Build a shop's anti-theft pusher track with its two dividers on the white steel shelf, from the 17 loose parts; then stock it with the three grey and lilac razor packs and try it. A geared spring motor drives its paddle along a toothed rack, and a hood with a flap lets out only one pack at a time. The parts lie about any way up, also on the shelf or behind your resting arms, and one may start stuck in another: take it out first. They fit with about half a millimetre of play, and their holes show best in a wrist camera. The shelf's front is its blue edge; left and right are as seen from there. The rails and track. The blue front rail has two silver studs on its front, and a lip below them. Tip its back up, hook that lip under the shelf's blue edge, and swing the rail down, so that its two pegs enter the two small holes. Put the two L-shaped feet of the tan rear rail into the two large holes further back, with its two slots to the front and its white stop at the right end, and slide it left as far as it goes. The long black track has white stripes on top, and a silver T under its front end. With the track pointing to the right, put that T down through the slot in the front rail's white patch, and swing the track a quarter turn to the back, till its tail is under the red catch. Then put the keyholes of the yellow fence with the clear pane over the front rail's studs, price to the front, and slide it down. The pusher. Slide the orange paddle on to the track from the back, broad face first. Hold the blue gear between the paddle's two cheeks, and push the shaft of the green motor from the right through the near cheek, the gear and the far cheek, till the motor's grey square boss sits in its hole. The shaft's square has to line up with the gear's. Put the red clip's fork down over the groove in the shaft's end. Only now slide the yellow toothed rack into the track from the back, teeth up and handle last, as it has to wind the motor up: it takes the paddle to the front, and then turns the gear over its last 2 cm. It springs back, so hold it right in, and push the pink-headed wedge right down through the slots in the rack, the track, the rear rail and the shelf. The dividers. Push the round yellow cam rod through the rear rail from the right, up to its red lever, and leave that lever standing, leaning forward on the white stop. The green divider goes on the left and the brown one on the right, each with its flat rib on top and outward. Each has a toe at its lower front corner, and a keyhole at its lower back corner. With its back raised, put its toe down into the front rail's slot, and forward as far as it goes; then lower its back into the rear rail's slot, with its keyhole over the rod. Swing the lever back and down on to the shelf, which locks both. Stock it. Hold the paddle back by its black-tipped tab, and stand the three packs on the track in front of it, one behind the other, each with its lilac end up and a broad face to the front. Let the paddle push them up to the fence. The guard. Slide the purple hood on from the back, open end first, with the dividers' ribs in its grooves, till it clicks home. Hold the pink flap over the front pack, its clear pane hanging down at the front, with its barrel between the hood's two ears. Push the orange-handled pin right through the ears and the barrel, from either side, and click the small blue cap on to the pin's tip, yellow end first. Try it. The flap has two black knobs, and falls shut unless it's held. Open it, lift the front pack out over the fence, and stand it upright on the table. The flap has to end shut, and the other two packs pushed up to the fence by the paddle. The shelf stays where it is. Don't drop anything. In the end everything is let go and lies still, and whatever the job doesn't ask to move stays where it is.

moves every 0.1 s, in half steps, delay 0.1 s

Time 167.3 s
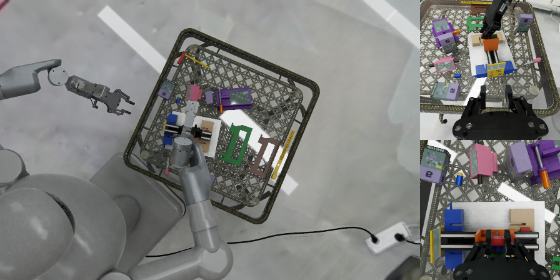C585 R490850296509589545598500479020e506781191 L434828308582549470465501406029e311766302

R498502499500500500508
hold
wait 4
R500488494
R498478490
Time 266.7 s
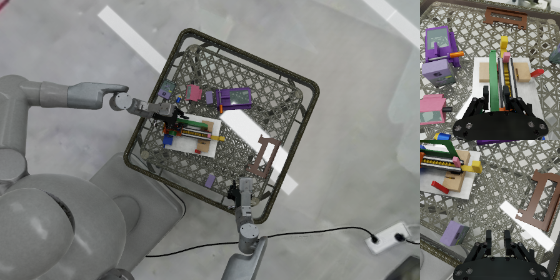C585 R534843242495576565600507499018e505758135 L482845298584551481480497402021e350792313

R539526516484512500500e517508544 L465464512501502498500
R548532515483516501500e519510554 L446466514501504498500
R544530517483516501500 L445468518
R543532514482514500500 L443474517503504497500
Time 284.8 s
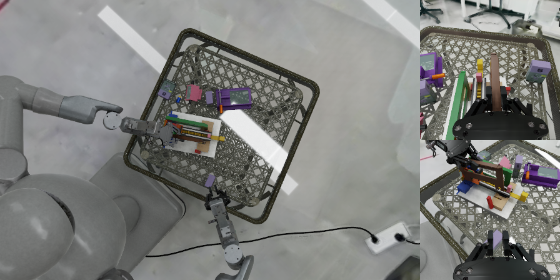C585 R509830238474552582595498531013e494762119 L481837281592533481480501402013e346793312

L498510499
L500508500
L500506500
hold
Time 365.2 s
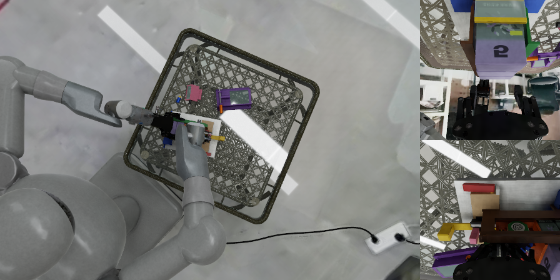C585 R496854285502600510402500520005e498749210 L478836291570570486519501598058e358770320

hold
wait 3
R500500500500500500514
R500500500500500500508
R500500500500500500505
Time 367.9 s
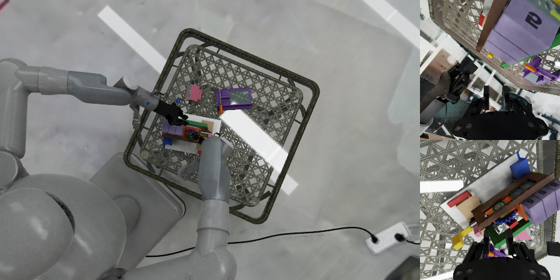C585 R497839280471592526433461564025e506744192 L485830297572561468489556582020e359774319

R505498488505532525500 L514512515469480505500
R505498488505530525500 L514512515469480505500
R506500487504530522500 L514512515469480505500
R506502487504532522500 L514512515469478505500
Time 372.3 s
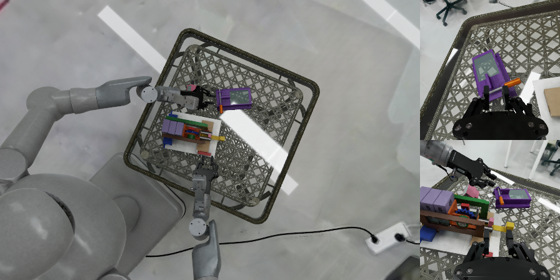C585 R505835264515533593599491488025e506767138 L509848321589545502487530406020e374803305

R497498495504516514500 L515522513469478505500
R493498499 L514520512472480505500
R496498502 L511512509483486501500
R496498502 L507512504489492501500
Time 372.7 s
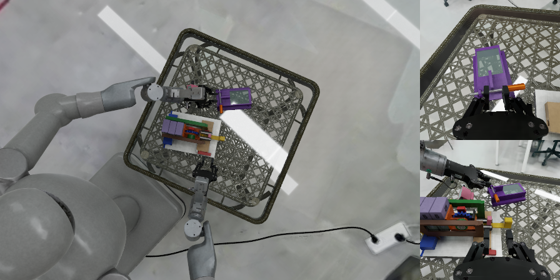C585 R505835263519534592598498480025e506768137 L512852323588548505499512401020e378806301

R497498503 L505514507489492501500
R497496503 L505514507490492502500
R497496503 L505516507490494502500
R497498503 L506514505492494501500
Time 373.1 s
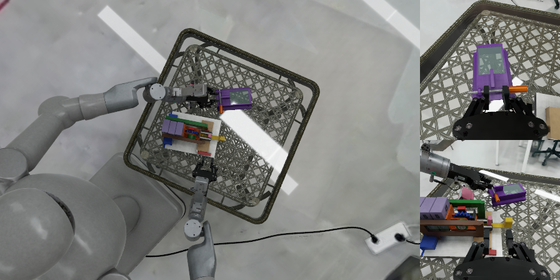C585 R505835263519534592598498480025e506768137 L513855324587549505504504400020e380807299

R497498503 L505512507492492501500
R497498503 L503506503494494500500
R497498503 L500504503
R497498503
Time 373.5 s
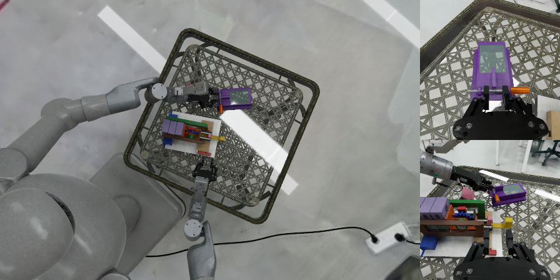C585 R505835263519533592598498480025e506768138 L514857324586550506507500400020e382808298

R499498502
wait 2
L514506502
L526512504
L521508500
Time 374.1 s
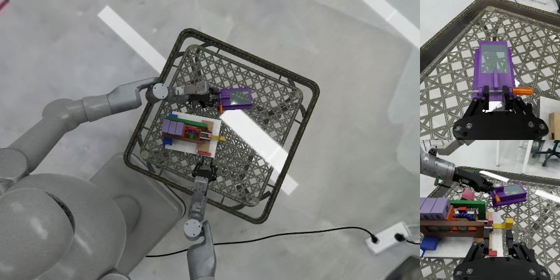C585 R505835264519533592598498480025e506768138 L516858325587550507508500400020e384808297

L518506500
L517508502
L514506499
L513504501
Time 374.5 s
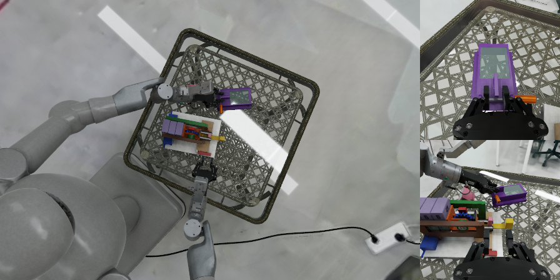C585 R505835264519533592598498480025e506768138 L519860325587550507508500400020e389806296

L513504501
L514504499
L510502501
L508502499
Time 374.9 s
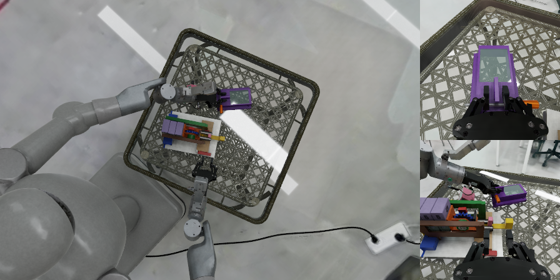C585 R505835264519533592598498480025e506768138 L521861325586550507508500400020e392805294

L507502501
L506502500501502498480
L503500500501502498480
L500500500500500500490
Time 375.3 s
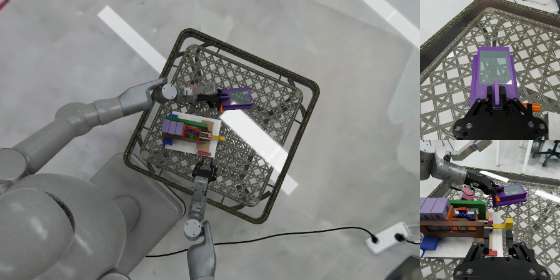C585 R505835264519533592598498480025e506768138 L522861325587549506507500400006e394805293

L500500500500500500495
L500500500502500501495
L500500500502500501495
hold
hold
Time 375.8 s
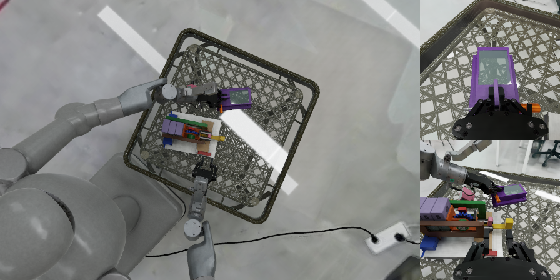C585 R505835264519533592598498480025e506769139 L522861325587549507507500400006e393805294

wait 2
R502510515509500502500 L500470497
R506520532517500502500 L501442496
R501524520510500501500 L505430476500506497495
R496516505 L508436457500508497495
R498506499 L510446453500508497495
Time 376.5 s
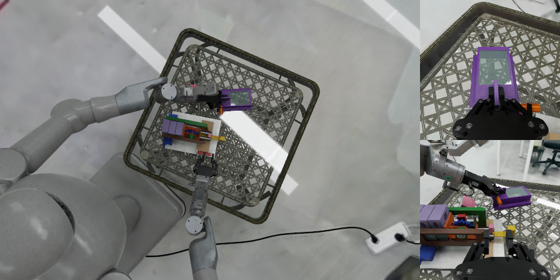C585 R506837268519525595598500480025e507771143 L522853322586551505505501400006e391804296

R500504500 L508458446498510496495
R501504498 L506466439498512499495
L504470440498510499495
L504470437500510497495
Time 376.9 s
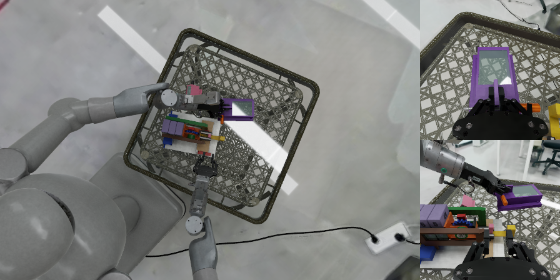C585 R506837268519525595598500480025e507771143 L524844309586550498497500400006e388805297

L501476432498512499495
L503478433498512499495
L496478435500512500495
L491480434500512500495
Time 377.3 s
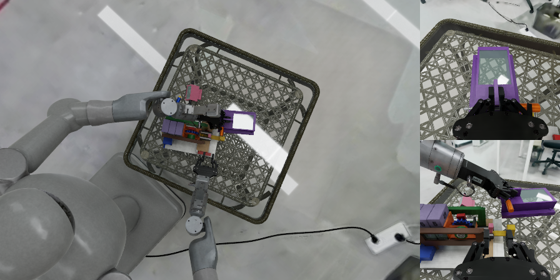C585 R506837268519526595598500480025e507771143 L523840296586551491489500401006e387806297

L492482440498512499495
L493490462498508499495
L483492477e484514497
L475494483498504499495e474516499
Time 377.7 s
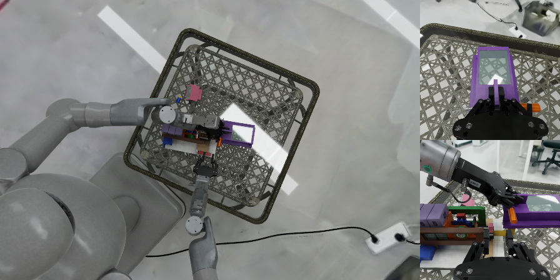C585 R506837268519526595598500480025e507771143 L521838287585551486483501401006e386807297

L476494485
L479496490
L484494491
L487494494498502499495
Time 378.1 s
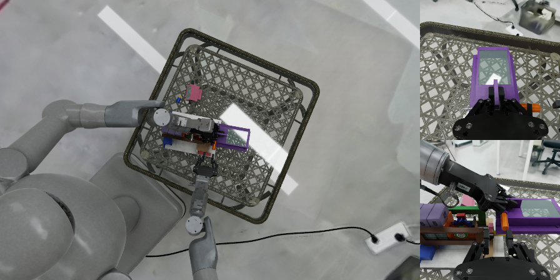C585 R506837268519526595598500480025e507771143 L517838284585550485482500402006e382809297

L488494495
L490494499
L489496501
L492496503
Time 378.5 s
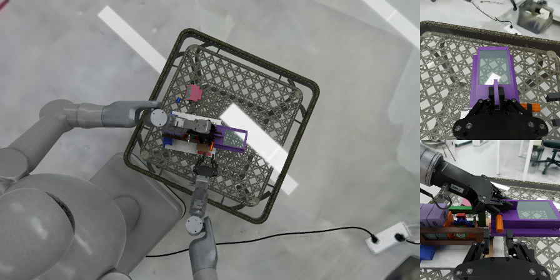C585 R506837268519526595598500480025e507771143 L514837284585550484481500402006e380810298

L495496503
L499494502
L499494502
L500494500
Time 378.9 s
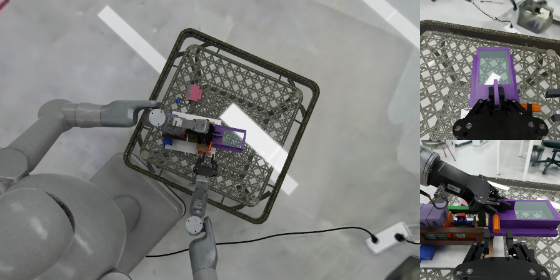C585 R506837268519526595598500480025e507771143 L513837284585550484481500402006e379810298

L502496501
L502496501
L502496501
L502494501
L502494501
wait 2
R502504515499498502500
R503508527497498503500
R504502522
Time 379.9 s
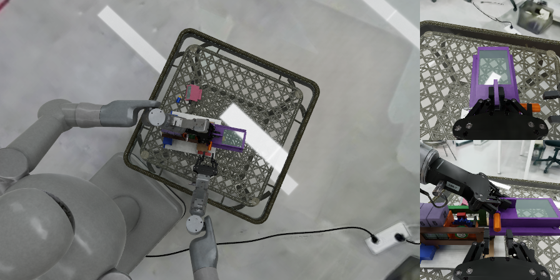C585 R506838269518527595598501481025e508772145 L514837284585550484481500402006e378810298

R504500520
R507502519
R504500517
R504502514
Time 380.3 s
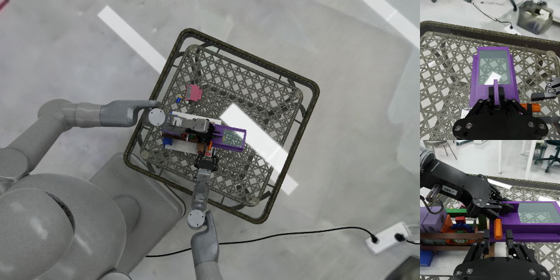C585 R506839273518527595598501481025e509773149 L514837284585550484481500402006e378810298

R504502514
R504502514
R503502508
R505502507
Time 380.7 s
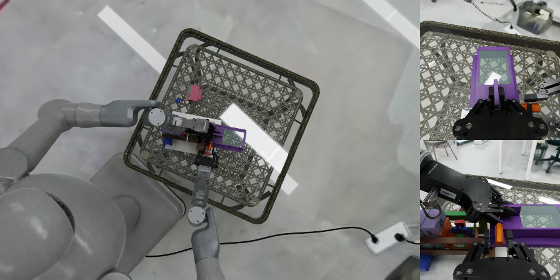C585 R506840276517527595598501482025e509773151 L514837284585550484481500402006e378810298

R506502508
R505500507499500502475
R503500503499500502475
R503498500500502500486
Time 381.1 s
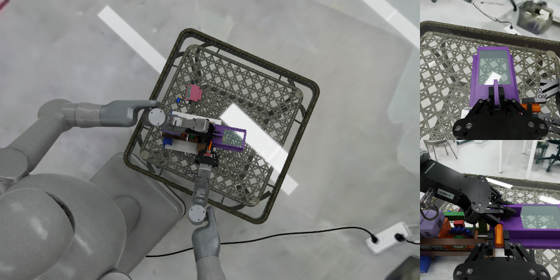C585 R507840276517528595598501482013e510774152 L514837284585550483481500402006e378810298

R502496501500500500490
R502496501500500500490
R502498501500500500490
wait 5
R498498496
R498500490
R498500487
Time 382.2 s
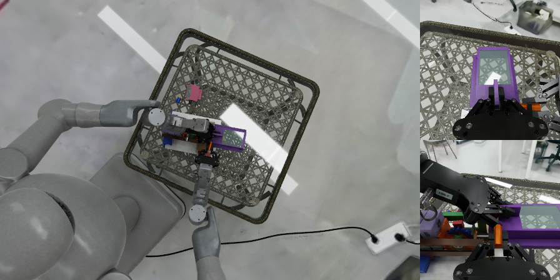C585 R507840276518528594598502481011e509773151 L514837284585550484481500402006e378810298

R498500485
R496500486
R496500486
R496500483
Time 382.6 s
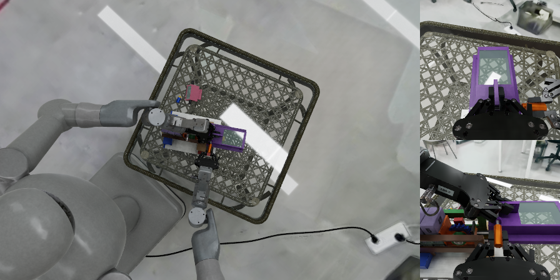C585 R507840274518528594598502481011e509773149 L514837284585550483481500402006e378810298

R496500483
R496500486
R496500483
R496500486
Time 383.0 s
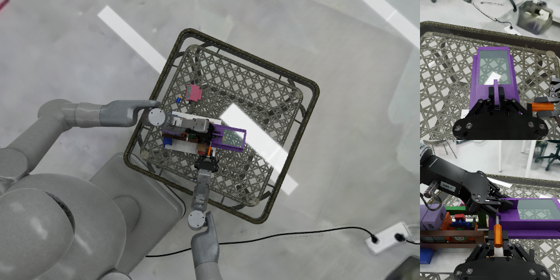C585 R506840271518528594598502481011e508772147 L514837284585550483481500402006e378810298

R496500486
R496500483
R496500483
R496500483
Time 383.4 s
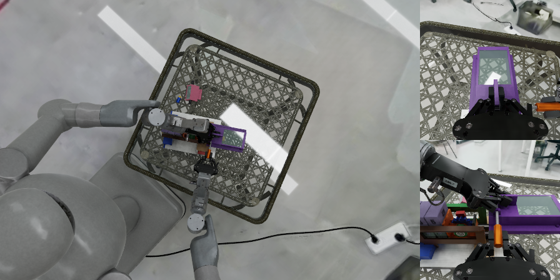C585 R506840268518528594598502481012e508772145 L514837284585550483481500402006e378810298

R496500483
R496500486
R496500486
R496500483
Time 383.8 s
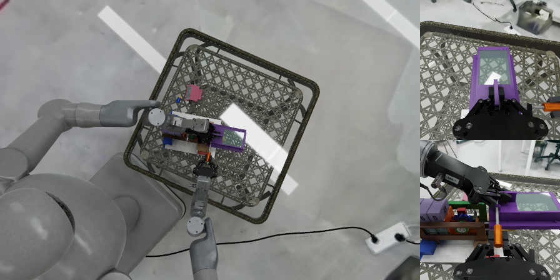C585 R505840266518528594598502481012e507771143 L514837284585550483481500402006e378810298

R496500486
R496500486
R496500483
R496500483
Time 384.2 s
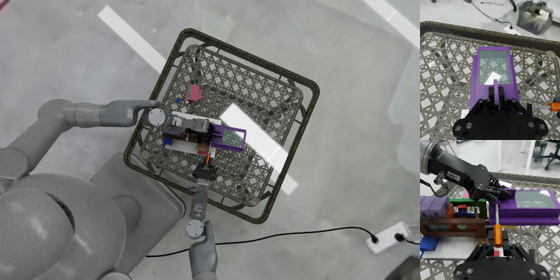C585 R505840264518528594598502481012e507771141 L514837284585550483481500402006e378810298

R495500485
R496500483
R496500486
R496500486
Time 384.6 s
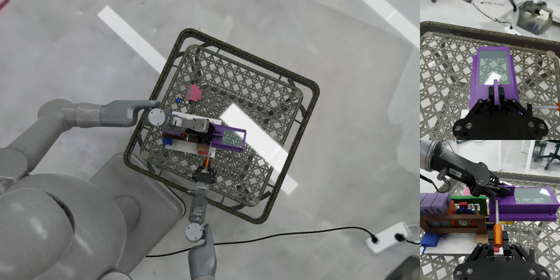C585 R504840261518528594598502481012e506770138 L514837284585550483481500402006e378810298

R496500483
R496500483
R495500485
R495500485
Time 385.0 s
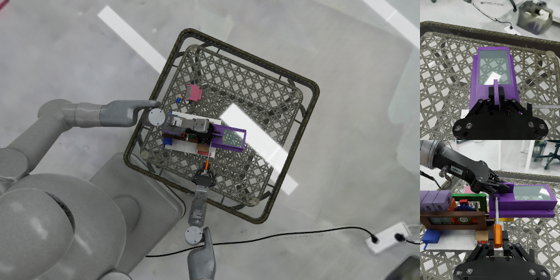C585 R504840258518528594598502481012e505770136 L514837284585550483481500402006e378810298

R496502486
R495502485
R493500483
R495500485
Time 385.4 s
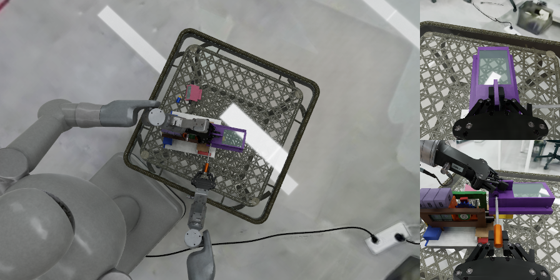C585 R503840255518528594598502481012e504769134 L514837284585550483481500402006e378810298

R497500492
R495500496
R496500499
R497500497
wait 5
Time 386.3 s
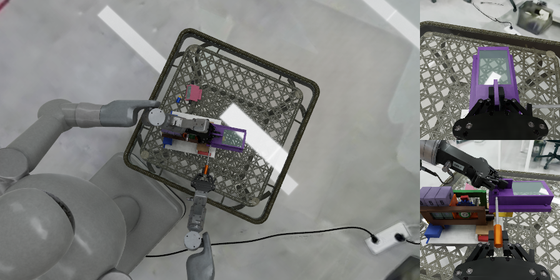C585 R503840254518528594598501481012e503769133 L514837284585550483481500402006e378810298

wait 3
L497502500
L492502501501502498495
L492502501
L492502501
L491500498
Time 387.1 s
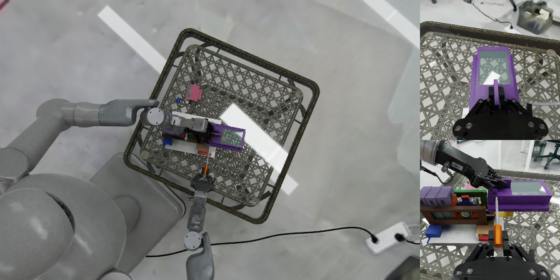C585 R503840254518528594598501481012e503769133 L512837285585549483481501402006e377810298

L491500498
L493500499
L493500502
L492500501
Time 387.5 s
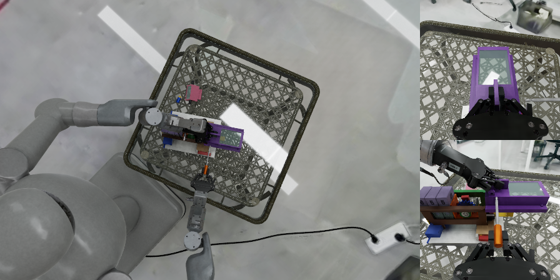C585 R503840254518528594598501481012e503769133 L511837285585549483480501402006e376810299

L492500501
L493500499
L493500502
L490500502
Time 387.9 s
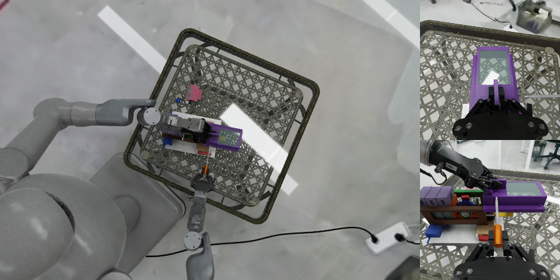C585 R503840254518528594598501481012e503769133 L510837285585549483480501402006e374810299

L486502504
L487502502
L487502502
L485502502
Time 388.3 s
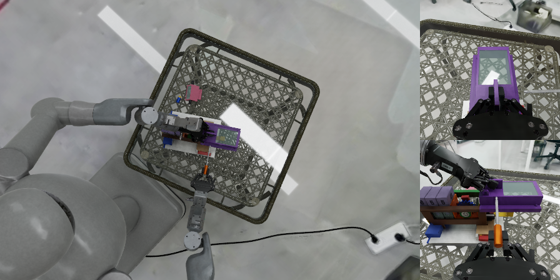C585 R503840254518528594598501481012e503769133 L507837285585549483480501402006e372810300

L485502502
L485502502
L485502502
L486502504
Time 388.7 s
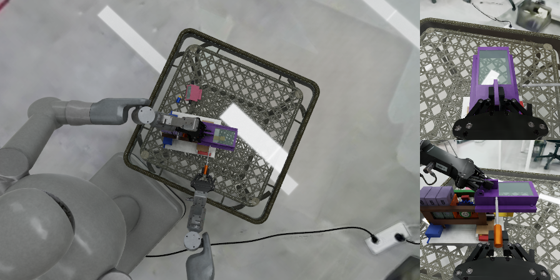C585 R503840254518528594598501481012e503769133 L505837286585549483480501402006e369810300

L486502504
L485502502
L486502504
L486502504
